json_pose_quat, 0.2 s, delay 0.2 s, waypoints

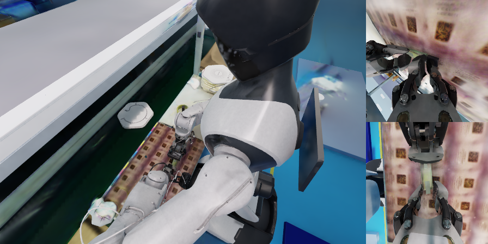R 234 89 19, -4 57 -82, 100 7 1, 25. L 228 158 19, 5 -56 -83, -6 83 -56, 0. Camera 48 363 845, 26 -52 -81, -89 -45 0
{"right": {"position": [0.234, 0.089, 0.019], "rotation": [0.219, -0.649, -0.698, -0.208], "gripper": 0.025}, "left": {"position": [0.228, 0.158, 0.019], "rotation": [0.013, -0.034, 0.956, -0.293], "gripper": 0.000}}

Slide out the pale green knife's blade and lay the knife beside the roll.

{"right": {"position": [0.235, 0.089, 0.018], "rotation": [0.222, -0.652, -0.695, -0.206], "gripper": 0.000}, "left": {"position": [0.228, 0.146, 0.019], "rotation": [0.012, -0.033, 0.956, -0.292]}}
